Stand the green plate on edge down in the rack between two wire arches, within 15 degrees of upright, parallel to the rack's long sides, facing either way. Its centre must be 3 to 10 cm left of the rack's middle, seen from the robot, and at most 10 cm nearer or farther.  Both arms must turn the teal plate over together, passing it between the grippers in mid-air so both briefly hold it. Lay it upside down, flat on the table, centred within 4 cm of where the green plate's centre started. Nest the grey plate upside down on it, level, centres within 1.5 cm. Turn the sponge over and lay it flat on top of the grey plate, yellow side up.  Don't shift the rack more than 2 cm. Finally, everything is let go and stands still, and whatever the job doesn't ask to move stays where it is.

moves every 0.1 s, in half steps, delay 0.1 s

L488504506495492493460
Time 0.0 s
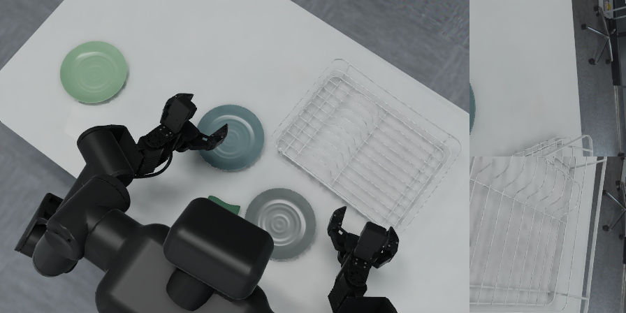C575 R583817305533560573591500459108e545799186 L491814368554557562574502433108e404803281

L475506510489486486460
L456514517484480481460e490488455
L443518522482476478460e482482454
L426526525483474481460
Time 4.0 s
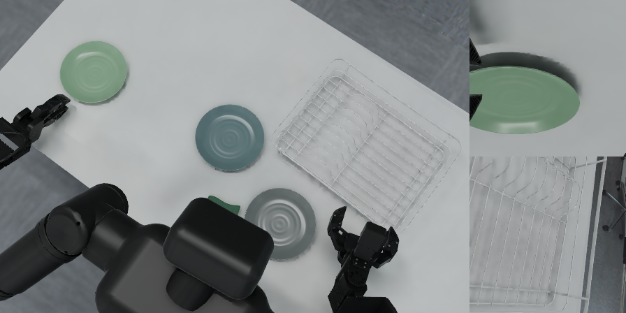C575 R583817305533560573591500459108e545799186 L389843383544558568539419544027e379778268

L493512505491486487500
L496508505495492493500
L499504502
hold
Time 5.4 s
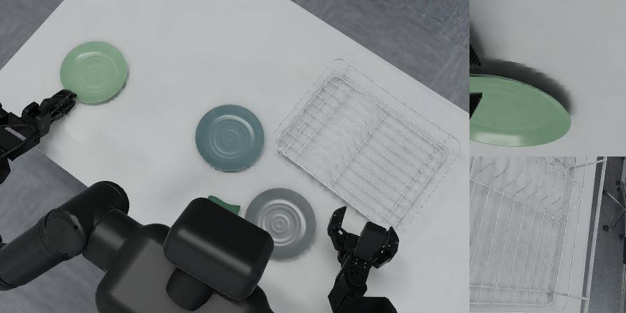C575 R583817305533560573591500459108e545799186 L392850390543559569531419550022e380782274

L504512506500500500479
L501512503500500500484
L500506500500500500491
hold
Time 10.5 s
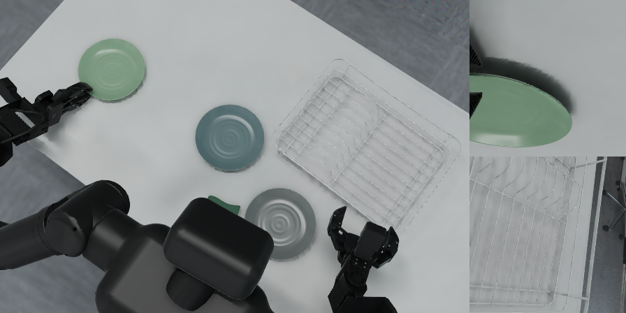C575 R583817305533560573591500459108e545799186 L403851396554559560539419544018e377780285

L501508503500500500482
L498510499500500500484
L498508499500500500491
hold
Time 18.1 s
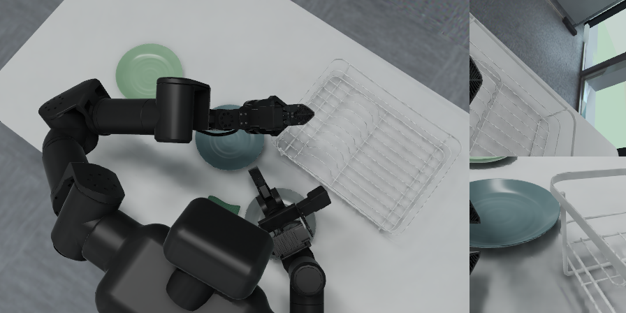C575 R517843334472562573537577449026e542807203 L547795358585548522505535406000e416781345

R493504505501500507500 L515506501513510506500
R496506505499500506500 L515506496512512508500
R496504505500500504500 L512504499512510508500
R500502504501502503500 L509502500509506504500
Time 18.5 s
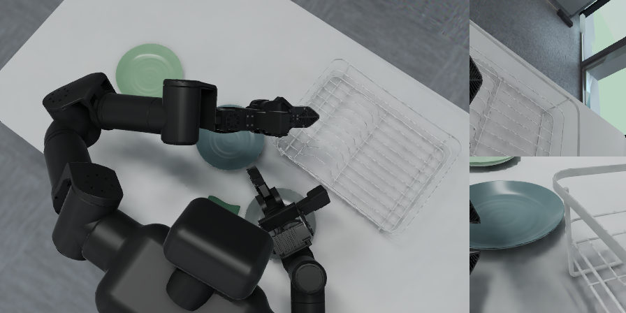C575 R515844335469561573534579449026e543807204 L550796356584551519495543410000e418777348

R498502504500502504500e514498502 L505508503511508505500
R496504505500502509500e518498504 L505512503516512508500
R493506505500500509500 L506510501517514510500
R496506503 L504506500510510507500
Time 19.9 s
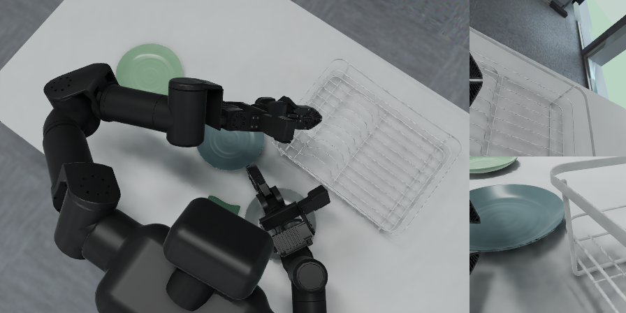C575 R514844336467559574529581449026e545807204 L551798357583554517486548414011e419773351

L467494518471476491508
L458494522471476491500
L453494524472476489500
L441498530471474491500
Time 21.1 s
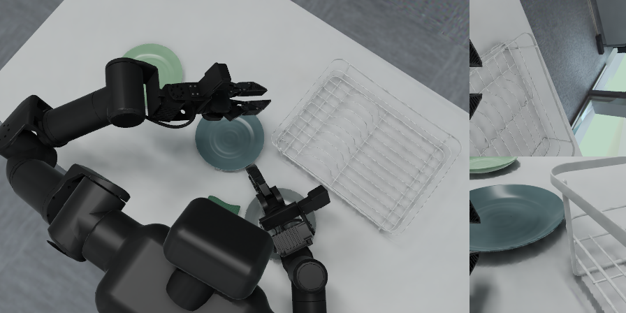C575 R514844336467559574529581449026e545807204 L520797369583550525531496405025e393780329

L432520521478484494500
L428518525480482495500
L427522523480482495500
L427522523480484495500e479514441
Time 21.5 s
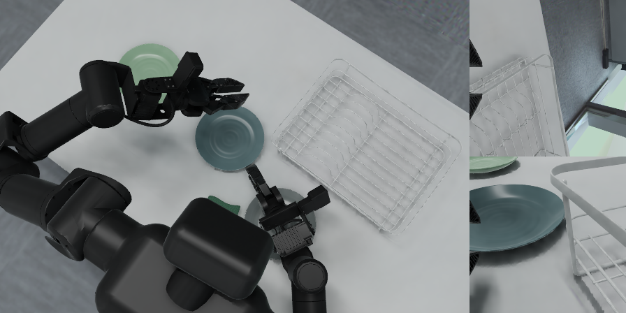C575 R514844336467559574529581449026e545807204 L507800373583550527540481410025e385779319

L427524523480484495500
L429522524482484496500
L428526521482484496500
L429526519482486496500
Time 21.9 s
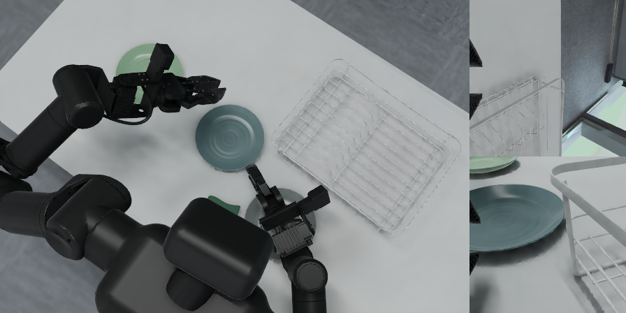C575 R514844336467559574529581449026e545807204 L492804378582550529549467419025e381781307

L427528518482486496500
L426528520482484496500
L429530519482484496500
L430530517484486497500
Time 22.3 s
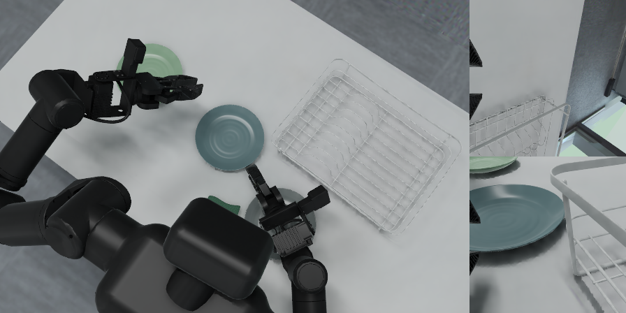C575 R514844336467559574529581449026e545807204 L480808381581551530554456428025e379781300

L430530516482486496500
L428530516482486496500
L430530517482486496500
L429532515482484496500
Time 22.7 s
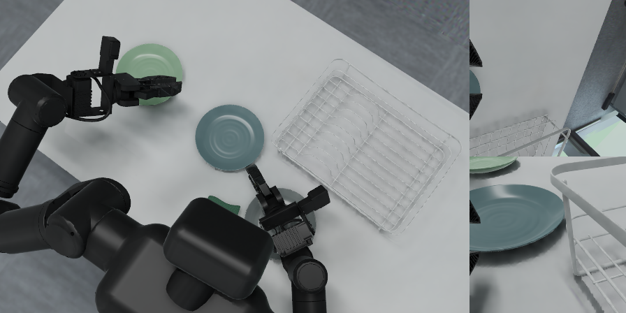C575 R514844336467559574529581449026e545807204 L467814384580551531558446439025e377780296

L431532514482486496500
L431534514482486496500
L430534516482484496500e501502494
L432534512482484496500e500502496
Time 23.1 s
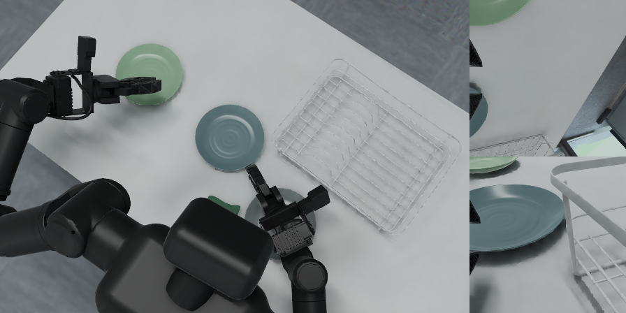C575 R514844336467559574529581449026e545807204 L453820387578553532562437452025e376779293

L435532515483484494500
L435534515483486494500
L438534510482486496500
L438534510480484495500
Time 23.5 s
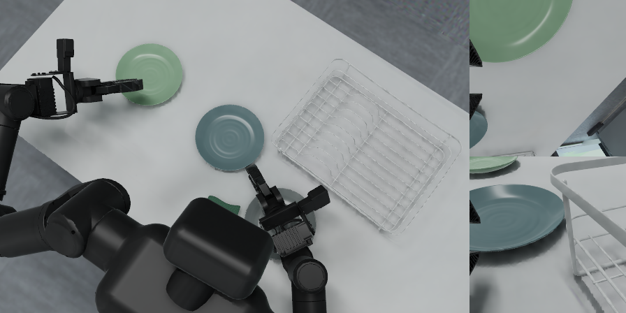C575 R514844336467559574529581449026e545807204 L441827389577553534563430467025e376779294

L437538512480484495500
L451528510485488495500
L457526511483488494500
L455530510481486493500
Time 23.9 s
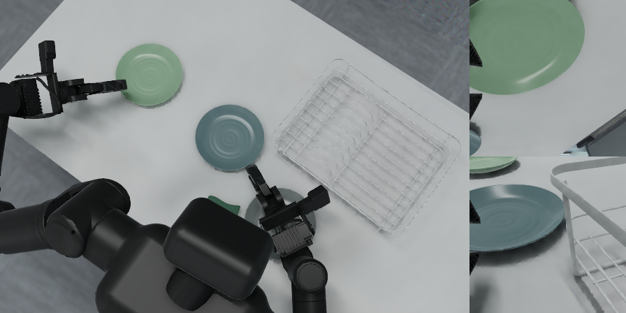C575 R514844336467559574529581449026e545807204 L429833391576555534562423485025e376778296

L465526508486488498500
L473522505487490496500
L472520507487488496500e494484517
L472520507487488496500e492482516
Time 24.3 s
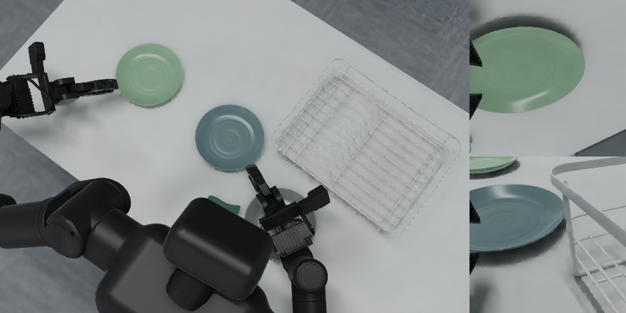C575 R514844336467559574529581449026e545807204 L423837393575556535560420496025e376777299

L480518499491494500500
L485516499489494499500
L487514500488492497500
L486514502490492497500
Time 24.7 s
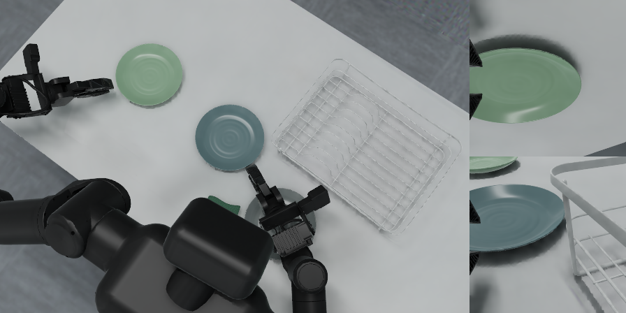C575 R514844336467559574529581449026e545807204 L419840394574557535559419506025e375775302

L488512503490492497500
L492508503492496498500e493484510
L494510504488492497500e494486513
L491516500479486497500
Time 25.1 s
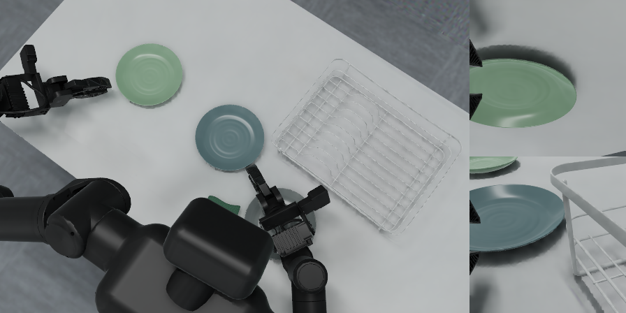C575 R514844336467559574529581449026e545807204 L418841395574557536556418514025e375774304

L490520497479486497500
L497508501492494498500
hold
hold
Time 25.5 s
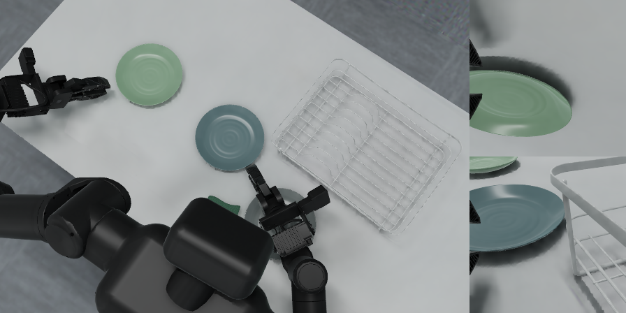C575 R514844336467559574529581449026e545807204 L417844395573559535553419526025e375774306

hold
L513514506
L527528513
L520522509
L516520508
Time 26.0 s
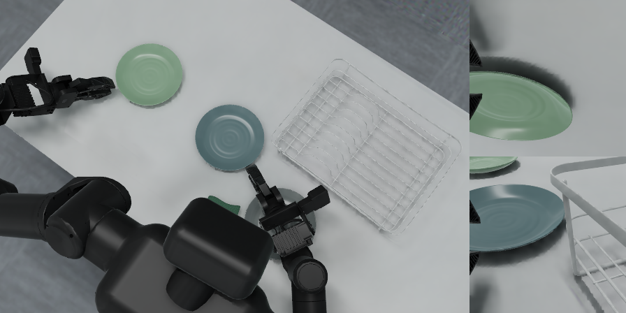C575 R514844336467559574529581449026e545807204 L420847396573559535554420525025e376775307

L517520510
L518516509
L515514510
L514512509
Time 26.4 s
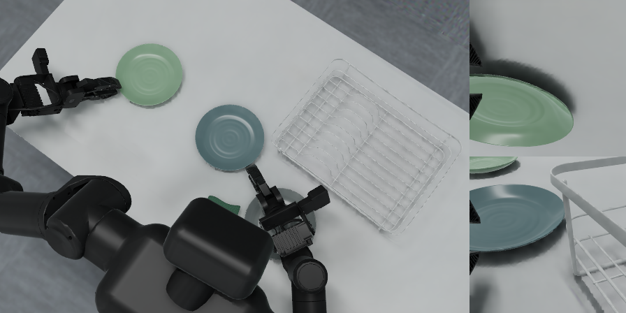C575 R514844336467559574529581449026e545807204 L423850397573560535554420526025e378777309

L513510506
L510508507501498498489
L509512504500498500489
L506512501498500499491
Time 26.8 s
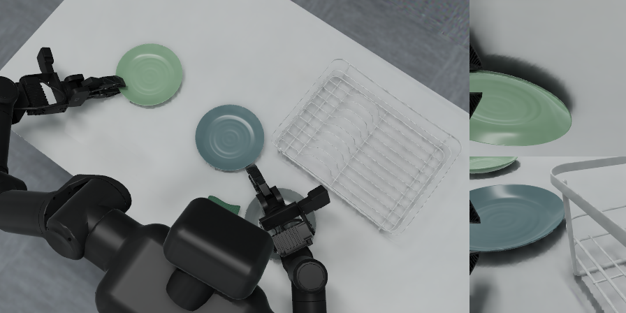C575 R514844336467559574529581449026e545807204 L426852399573559535553419525020e380779310

L502512501499500502482
L496514498499500502485
L499510497500500500492
L498504499
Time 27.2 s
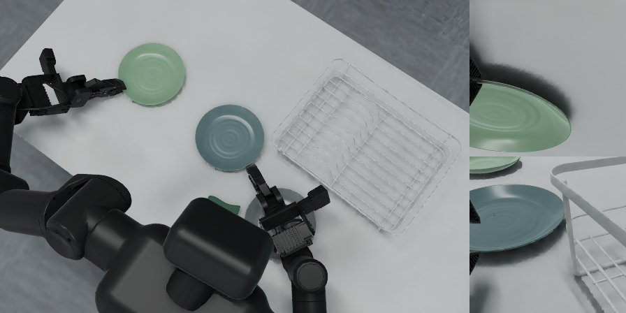C575 R514844336467559574529581449026e545807204 L426854399573558535553419525003e380779310

L498504499
L498504499
L498504499
L498504499
L498504499
L498504499
L503488499
L508474497
L517462497508506502498
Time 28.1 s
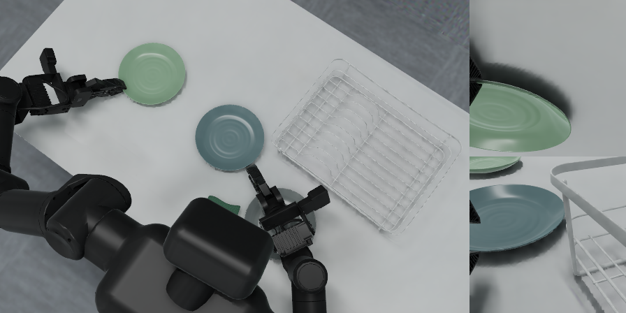C575 R514844336467559574529581449026e545807204 L427852399572560535554420526002e380779309

L525456499516514503498
L529456500520516505498
L529456500521514503498
L532458498521514503498
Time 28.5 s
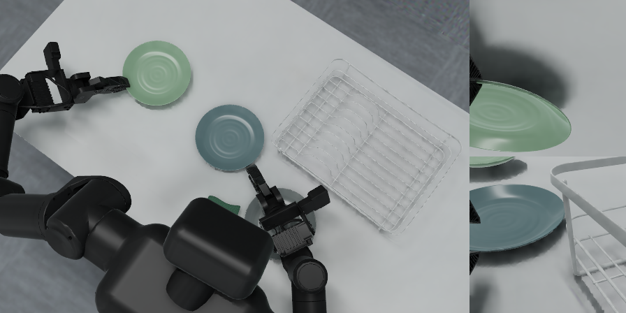C575 R514844336467559574529581449026e545807204 L431846398573559535558420513002e378779307

L532460498518514504498
L533460496517512501498
L532462498517512501498
L521476497509506500498
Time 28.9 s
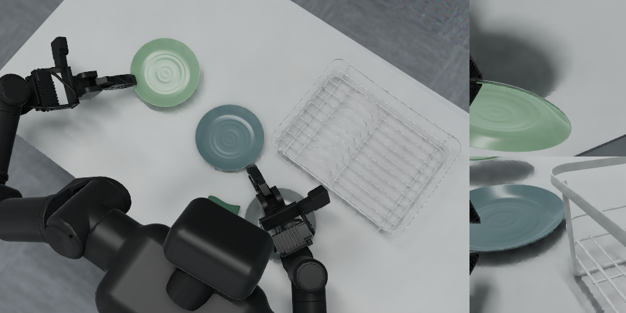C575 R514844336467559574529581449026e545807204 L437840398574557535562421498002e378779304

L508484502
L500494500
L501494503
L501494503
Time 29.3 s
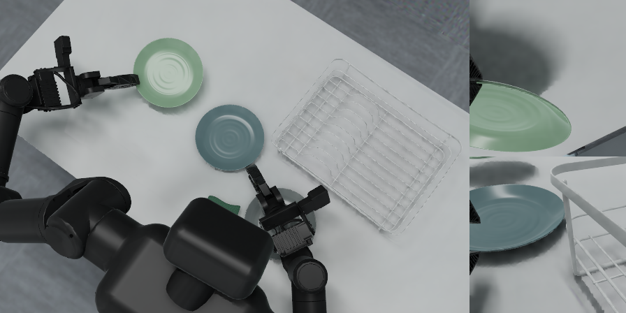C575 R514844336467559574529581449026e545807204 L439838397575557535562421495002e378779303

L502492501
L502494501
L502496501
hold
hold
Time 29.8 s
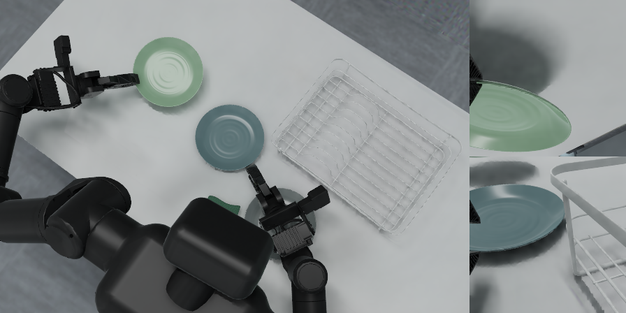C575 R514844336467559574529581449026e545807204 L439838397575556535561421495002e377779303

L512488497505506503498
L524478496512510503498
L538468494516512503498
L544466492517514506498
L547464489519514507498
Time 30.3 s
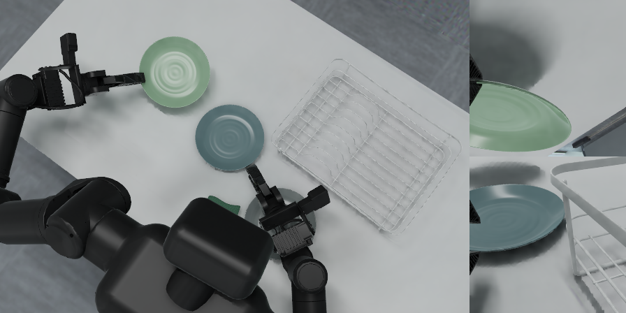C575 R514844336467559574529581449026e545807204 L444833396576555535562423484002e377779302

L546464491519514507498
L550466488517514506498
L549468490517512506498
L550468488517512506498
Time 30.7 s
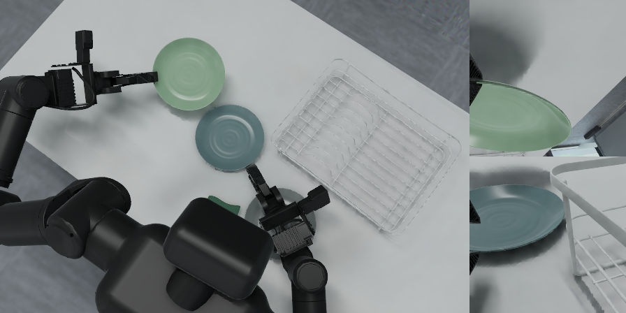C575 R514844336467559574529581449026e545807204 L454826394577554534563429468002e377779301

L553468487515514505498
L554470488516514503498
L553470487518512504498
L554470484515512505498
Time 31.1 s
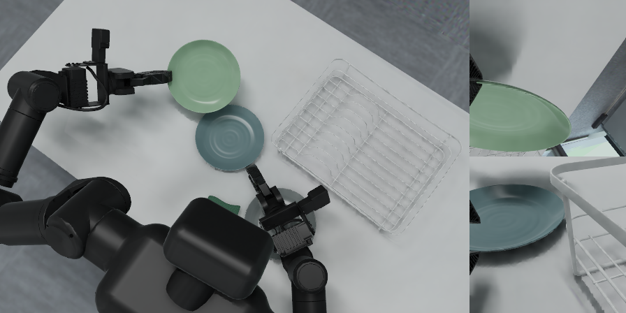C575 R514844336467559574529581449026e545807204 L465819392578552533562437453002e378780302

L556470485515514505498
L555472486518514504498
L555472486518512504498e511510514
L554474484515512505498
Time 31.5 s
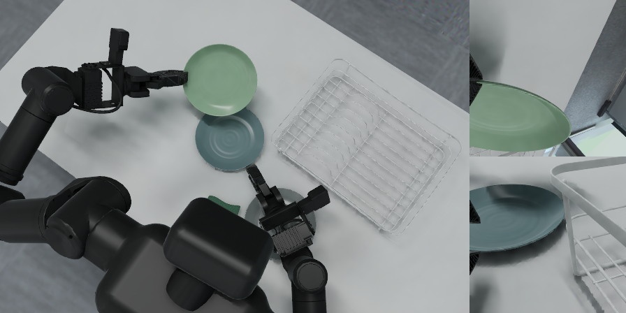C575 R514844336467559574529581449026e545807204 L475814389579552532560444442002e379780304

L556472485515512505498
L555476482515514505498
L557474483515514505498
L555476482515512505498
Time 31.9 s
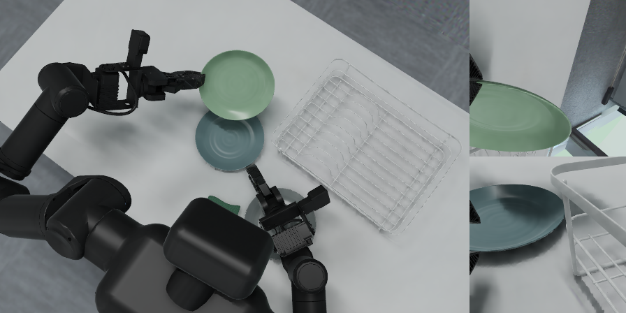C575 R514844336467559574529581449026e545807204 L487809385580551530556454431002e381781308

L557476483518512504498
L558478481518512504498
L556476480515514505498
L556478480515514505498
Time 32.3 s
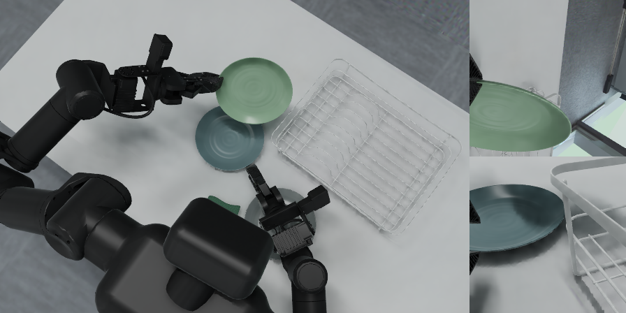C575 R514844336467559574529581449026e545807204 L498804381581551529550464421002e383781314

L555478482518512504498e523504535
L557480478518514504498e526506534
L558480477517514506498
L557482478517514506498
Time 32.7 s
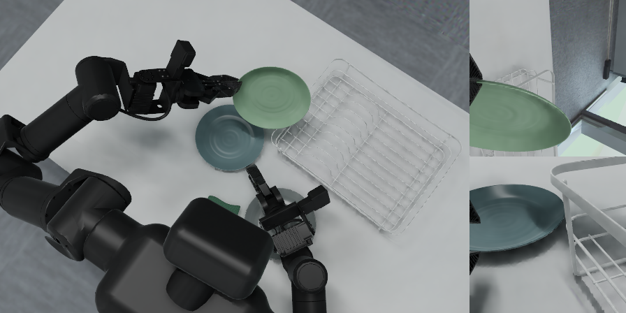C575 R514844336467559574529581449026e545807204 L509801377582550528544476414002e387781321

L557482478518514504498
L557484478518514504498
L556484476519514507498
L556486476519514507498
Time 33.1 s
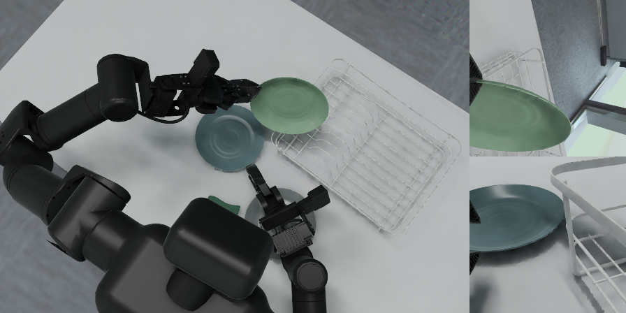C575 R514844336467559574529581449026e545807204 L519798373583550526537486408002e392781328

L558484477520516505498
L559486475520516505498
L558486472522516506498
L558490472522518506498
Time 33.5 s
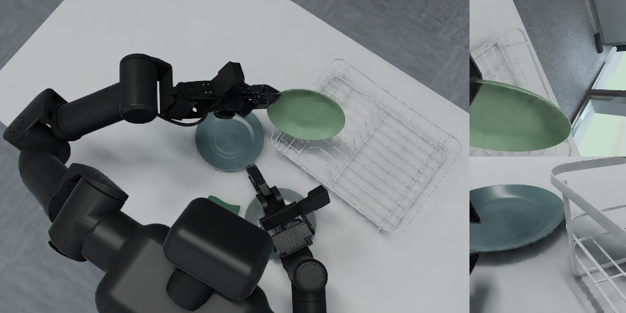C575 R514844336467559574529581449026e545807204 L530796368583550524527501404002e401781336

L557490474523518507498
L553494472523518507498
L551494471523520507498
L546500473523520507498
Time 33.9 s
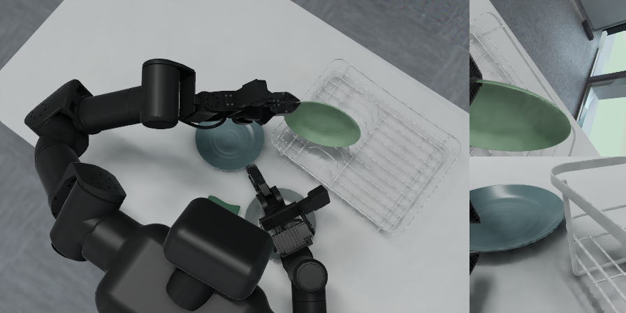C575 R514844336467559574529581449026e545807204 L540795363583551522515518403002e411781342

L542500478522516506498
L525500485513510504498
L521502488513510504498
L520504492518512504498
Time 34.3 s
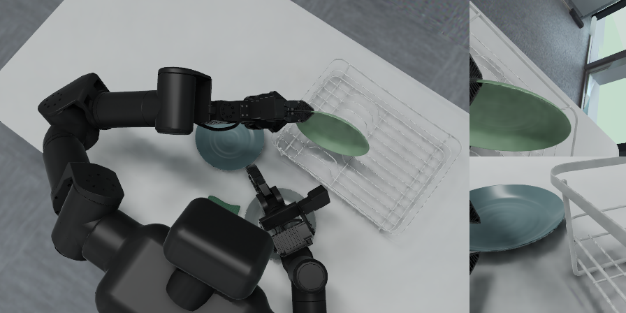C575 R514844336467559574529581449026e545807204 L547795359584551519504530405002e417779346

L519504489515512505498
L514506493513510504498
L512506497515510505498
L511508496515510505498
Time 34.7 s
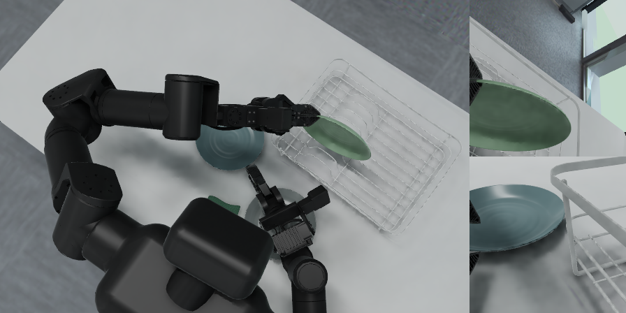C575 R514844336467559574529581449026e545807204 L551797357584552518494541409002e419776349

L507502499510508503498
L504506500513510504498
L505510503520512505498
L504510500513510504498
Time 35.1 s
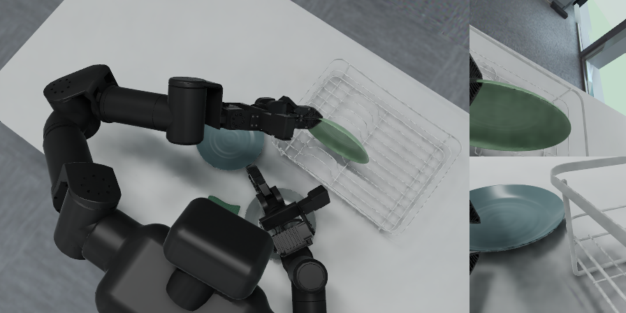C575 R514844336467559574529581449026e545807204 L552798356584552517487548414002e419773351

L501506503505504503498
L499500506
L500498504
L500498504
